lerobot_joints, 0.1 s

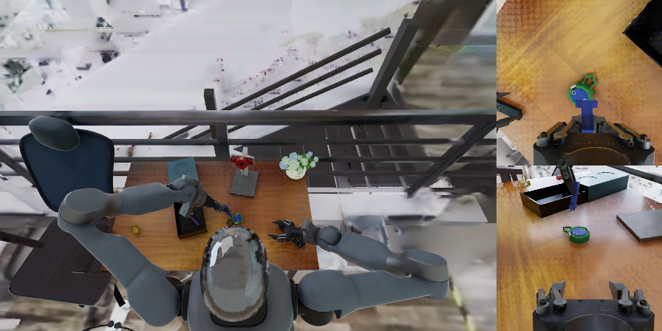R joints 2 11 -78 115 51 6 -14, 350 -132 40, 35 74 -57, 90 -43 -1, 65. L joints -58 -43 112 -110 58 -30 -1, 424 85 102, 11 -49 -86, 59 73 -34, 18. Camera -94 -32 1268, 55 1 -84, -1 -100 -1
{"right_j1.pos": 1.6, "right_j2.pos": 10.8, "right_j3.pos": -77.9, "right_j4.pos": 114.9, "right_j5.pos": 50.6, "right_j6.pos": 5.9, "right_j7.pos": -13.6, "right_grip.pos": 63, "left_j1.pos": -57.9, "left_j2.pos": -43.3, "left_j3.pos": 111.9, "left_j4.pos": -110.1, "left_j5.pos": 57.7, "left_j6.pos": -29.5, "left_j7.pos": -0.7, "left_grip.pos": 17}

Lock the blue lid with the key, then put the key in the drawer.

{"right_j1.pos": -0.1, "right_j2.pos": 4.9, "right_j3.pos": -79.4, "right_j4.pos": 117.7, "right_j5.pos": 49.8, "right_j6.pos": 7.9, "right_j7.pos": -11.3, "right_grip.pos": 64, "left_j1.pos": -58.1, "left_j2.pos": -42.2, "left_j3.pos": 112.3, "left_j4.pos": -108.7, "left_j5.pos": 52.2, "left_j6.pos": -30.9, "left_j7.pos": 0.8, "left_grip.pos": 0}
